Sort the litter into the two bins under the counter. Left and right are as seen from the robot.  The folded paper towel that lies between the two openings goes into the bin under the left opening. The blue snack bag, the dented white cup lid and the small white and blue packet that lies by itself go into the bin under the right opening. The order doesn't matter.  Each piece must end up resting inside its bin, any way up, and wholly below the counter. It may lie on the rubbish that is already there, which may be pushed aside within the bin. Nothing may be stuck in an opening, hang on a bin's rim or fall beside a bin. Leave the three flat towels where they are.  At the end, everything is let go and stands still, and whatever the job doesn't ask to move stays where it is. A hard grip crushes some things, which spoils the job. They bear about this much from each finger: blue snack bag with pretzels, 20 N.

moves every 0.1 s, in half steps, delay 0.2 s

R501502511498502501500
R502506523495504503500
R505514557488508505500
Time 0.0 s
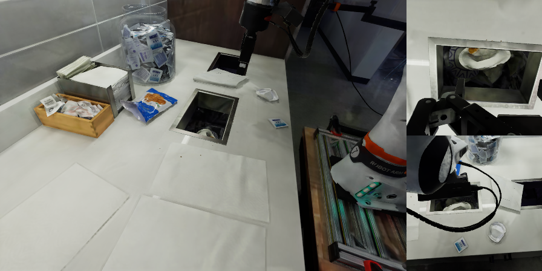C543 R531563393494600500478499402087e633454341

R505520587481510509500
R506528628474514511500
R503534659469518514500
R502540679467520514500
R500544687465520513500
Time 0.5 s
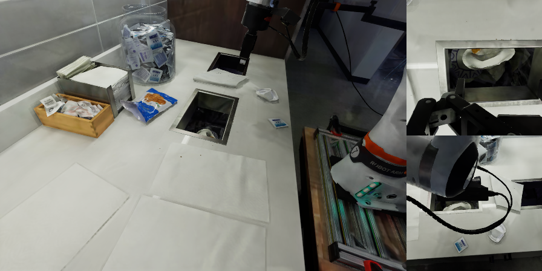C543 R534566408487599489470485406087e627455347

R497546688465518513500
R494546687465518513500
R493548689463516513472
R492550691463516513472
R493556689465516515475
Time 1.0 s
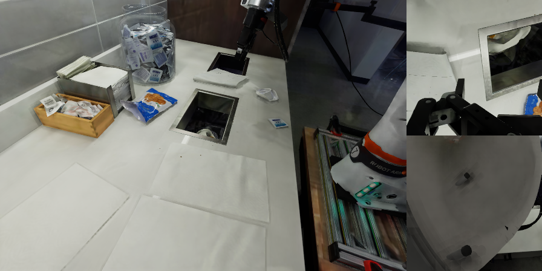C543 R537574440473592471458461418085e607462365

R495562688465514515484
R496566669470510512493
R496566655474506511500
R492560626481504509500
R489550605483502508500
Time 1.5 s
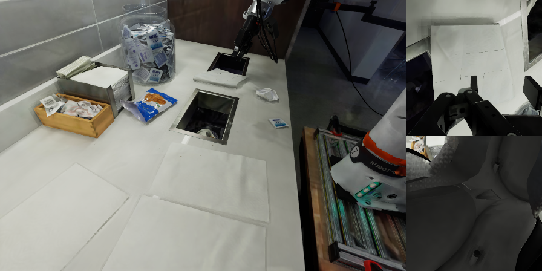C543 R540584471461582458452442434059e593481390

R487532575488500507500
R486516556491500504500
R486502536493500502500
R486492521
R486488513
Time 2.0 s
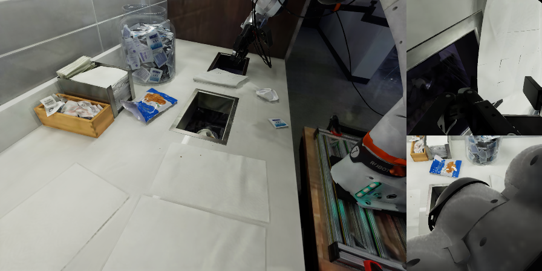C543 R541593484457577453453437438059e593499405

R489486509
R492488506
R494488507495502503500
R496492505
R496496505
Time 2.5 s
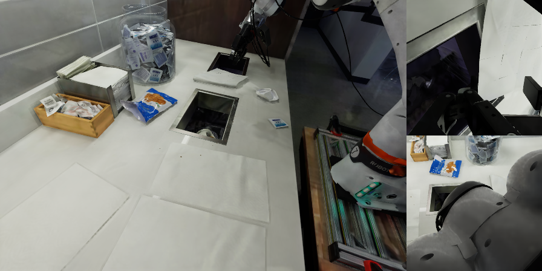C543 R540592485458577452454436438059e593501406

hold
hold
hold
hold
hold
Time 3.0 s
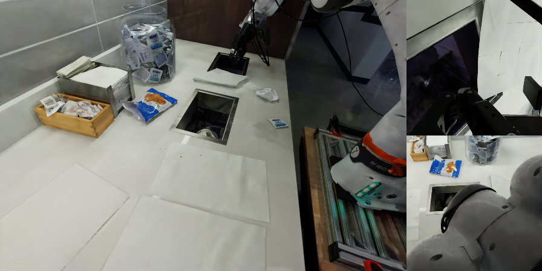C543 R539592486456576452454435440059e594503408

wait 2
R500508494
R496516491
R489538480
R483556470
R479564465
R475564464
R477556464
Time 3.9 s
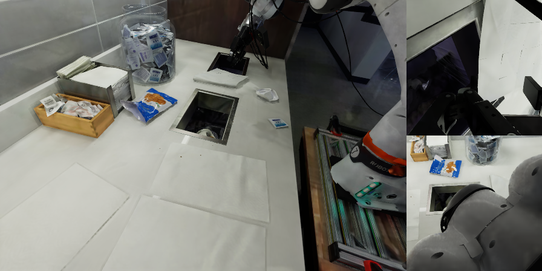C543 R537597483457575450453434441059e592504407

R480548467
R489534474
R495526480506500502500
R503510490506500502494
R507496496506498502494
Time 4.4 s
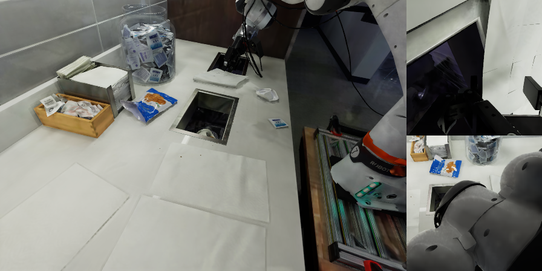C543 R533605478457575450452434442059e589504406

R512488503505498504482
R516482509505498504486
R520480512506498502475
R523478515506498502484
R522478512504496501472
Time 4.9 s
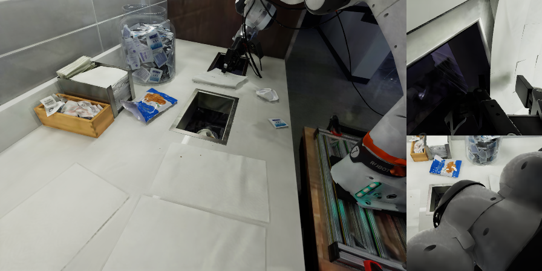C543 R533605479457576451452435442039e589504406

R522478510504496501480
R523482508504496501476
R521486508502496501486
R518488503502494501488
R516492500502494499491
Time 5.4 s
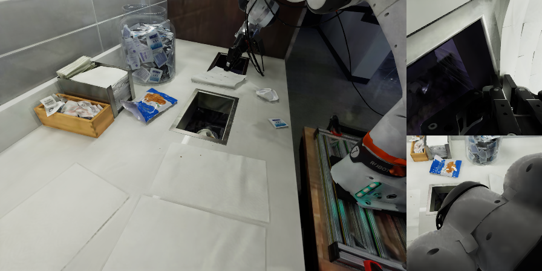C543 R535602481455576452452435441009e591504407

R513496497502494499491
R513498497502494499491
R514500496
R513500497
R513500497
R509498496
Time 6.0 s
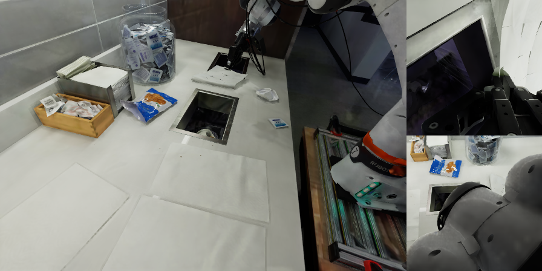C543 R536601482456575452453434441009e591504407

R507498498
R502498499
R501496498
R501496498
hold
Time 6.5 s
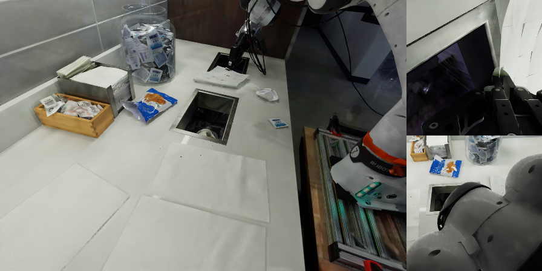C543 R537601482457576451454435440009e591504407

hold
hold
hold
hold
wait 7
R497488497502502499491
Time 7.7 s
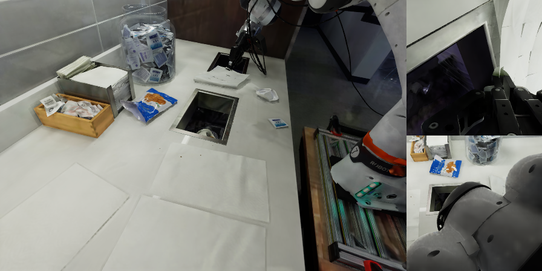C543 R537601481457576451454435440009e591502406

R493478494503504497491
R489446489507510490491
R484418483511516484491
R476378475513524477491
R470348465516528473491
R469334448519532470491
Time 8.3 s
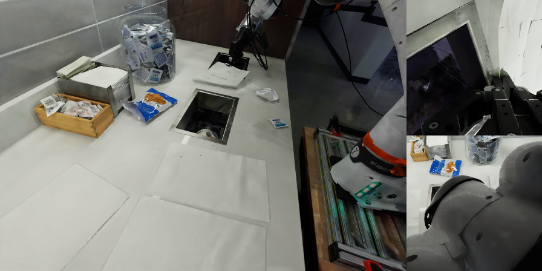C543 R535591480459580456448440439009e591494399

R468332435519536468491
R468352406519538468491
R468374383519538470491
R468414354518536472491
R471444334517534476491
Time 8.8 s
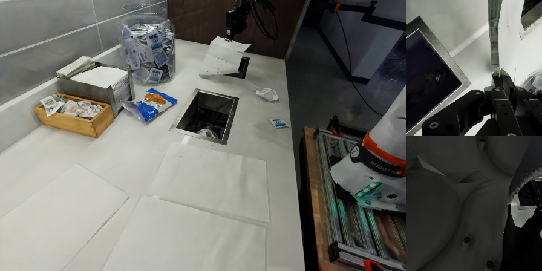C543 R528560469472592473427461444009e593473379

R473470322514532479491
R476484317514530481491
R478488319516530481491
R475486321517528482491
R474482327517528484491
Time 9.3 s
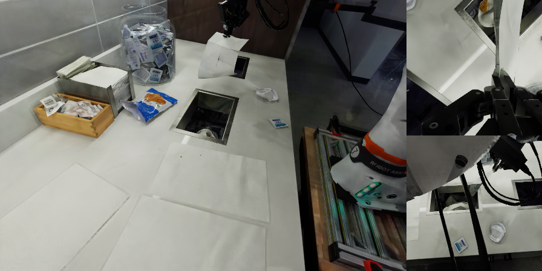C543 R523553437486598486413481455009e607459358

R472480332516528486491
R473490358516528486491
R476502379516526486491
R479538419513520491491
R482572451507514496491
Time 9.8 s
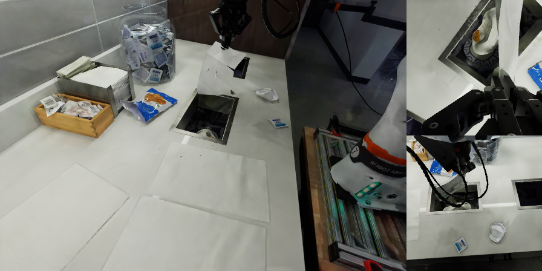C543 R518552404498600496406497465009e619455349

R483610487506512500491
R483636508504510501491
R479652517504508501491
R476660520502508501491
R475660522501508502491
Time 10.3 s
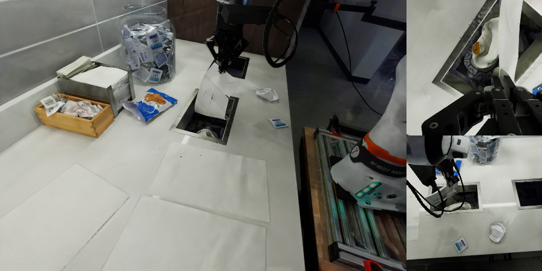C543 R518571396500600499405500468009e615456349

R474660526499506502491
R481650530503504490491
R486644536508500479491
R490636543511498468491
R488632549515498461491
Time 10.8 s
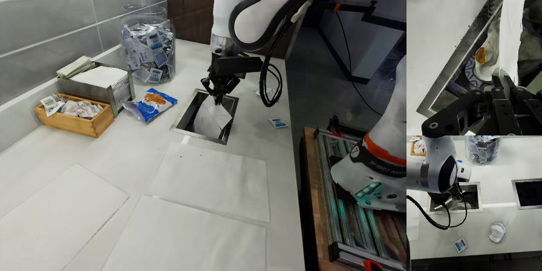C543 R520600397505600500405505469009e597461352

R485630548517500463491
R484628543516502465491
R483616539514504473491
R482604534512504478491
R479578530510504486491
